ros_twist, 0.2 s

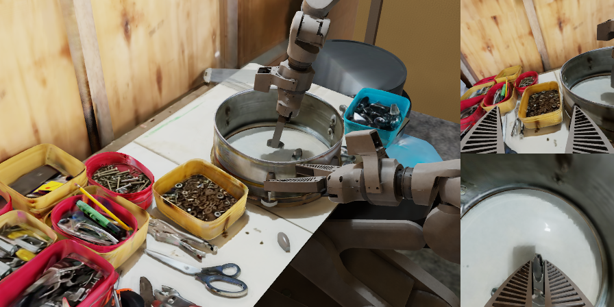R 519 -13 55, 17 5 -99, 30 -95 1, 18. L 366 263 194, 93 1 -36, -11 -95 -30, 119. Camera 49 1015 881, 40 -68 -61, -86 -51 0

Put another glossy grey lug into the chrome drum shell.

right_twist: {linear: {x: 0.000, y: 0.004, z: -0.028}, angular: {x: 0.00, y: 0.00, z: 0.00}}
right_gripper: {position: 0.013}
left_twist: {linear: {x: 0.000, y: 0.000, z: 0.000}, angular: {x: 0.00, y: 0.00, z: 0.00}}
left_gripper: {position: 0.119}
